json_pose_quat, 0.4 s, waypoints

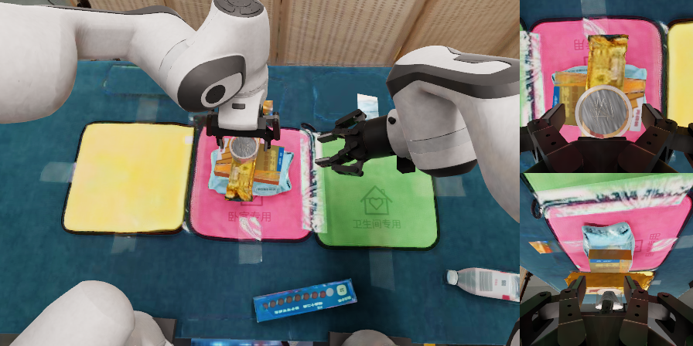R 416 -125 168, 5 71 -70, -100 7 0, 44. L 418 44 157, -20 -1 -98, -1 100 0, 85. Camera 100 -9 869, 34 2 -94, 8 -100 1
{"right": {"position": [0.416, -0.125, 0.168], "rotation": [0.281, -0.629, 0.675, 0.264], "gripper": 0.044}, "left": {"position": [0.418, 0.044, 0.157], "rotation": [0.101, 0.005, -0.995, 0.002], "gripper": 0.085}}

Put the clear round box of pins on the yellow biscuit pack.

{"left": {"position": [0.417, 0.044, 0.235], "rotation": [0.104, 0.005, -0.995, 0.001]}}
